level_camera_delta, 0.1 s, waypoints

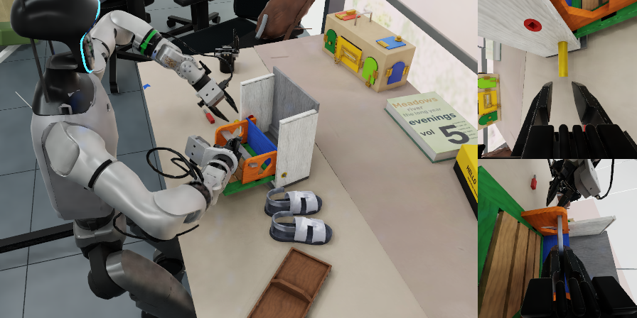R -7 670 804, 24 22 95, 26 -95 16, 6. L -18 702 962, 65 73 -19, -74 56 -39, 29. Camera 767, 0 67 75, 100 0 0

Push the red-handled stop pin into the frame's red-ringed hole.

R505493502496501509494 L487506513506496519495
